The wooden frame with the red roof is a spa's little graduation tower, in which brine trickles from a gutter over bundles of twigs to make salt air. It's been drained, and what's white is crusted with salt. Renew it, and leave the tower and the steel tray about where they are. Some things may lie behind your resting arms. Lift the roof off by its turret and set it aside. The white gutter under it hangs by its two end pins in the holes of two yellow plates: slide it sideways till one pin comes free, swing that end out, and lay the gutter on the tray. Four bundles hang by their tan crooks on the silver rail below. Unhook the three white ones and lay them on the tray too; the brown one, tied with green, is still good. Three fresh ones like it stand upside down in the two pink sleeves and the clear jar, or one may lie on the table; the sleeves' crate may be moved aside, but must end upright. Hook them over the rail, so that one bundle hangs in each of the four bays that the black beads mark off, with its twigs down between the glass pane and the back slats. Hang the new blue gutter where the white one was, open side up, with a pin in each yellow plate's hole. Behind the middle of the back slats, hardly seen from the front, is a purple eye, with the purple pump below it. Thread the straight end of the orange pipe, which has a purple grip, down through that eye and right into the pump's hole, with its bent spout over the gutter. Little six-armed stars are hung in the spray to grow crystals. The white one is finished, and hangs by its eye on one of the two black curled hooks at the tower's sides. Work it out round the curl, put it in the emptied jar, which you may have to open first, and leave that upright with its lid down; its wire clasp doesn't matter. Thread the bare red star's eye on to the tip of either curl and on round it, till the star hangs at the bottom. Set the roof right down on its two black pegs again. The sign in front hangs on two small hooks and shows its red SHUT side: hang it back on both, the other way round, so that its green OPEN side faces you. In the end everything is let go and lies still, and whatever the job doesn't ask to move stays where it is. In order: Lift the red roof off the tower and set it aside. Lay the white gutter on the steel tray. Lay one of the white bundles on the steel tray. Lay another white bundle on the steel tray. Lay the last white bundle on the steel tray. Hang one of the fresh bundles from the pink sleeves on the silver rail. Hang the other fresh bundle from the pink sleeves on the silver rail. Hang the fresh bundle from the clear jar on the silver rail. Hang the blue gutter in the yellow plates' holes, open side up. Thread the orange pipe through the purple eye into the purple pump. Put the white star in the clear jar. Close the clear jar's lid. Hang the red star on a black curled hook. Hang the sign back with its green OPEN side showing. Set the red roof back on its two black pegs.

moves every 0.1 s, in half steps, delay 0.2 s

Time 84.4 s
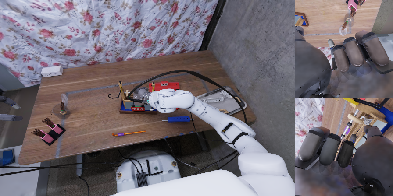C556 R498674371529570565592500460025e594645307 L386613309537593499433527569059e395598191

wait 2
R506514511
R510524521
R515528524
R510520512
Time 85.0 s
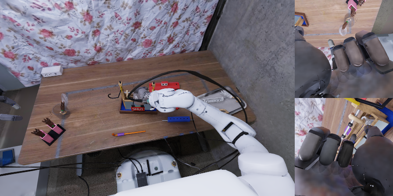C556 R498676373528570565592500460025e594644307 L386613309537593499433527569059e395598191

R509516508
R506516510
R508516510500498498500
R509516508
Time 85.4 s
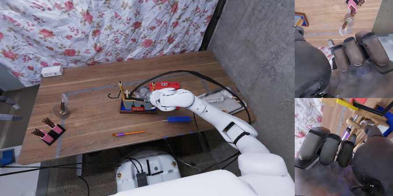C556 R499679376528570565592500460025e595644307 L386613309537593499433527569059e395598191

R507516508
R507516508
R507514508
R505510503
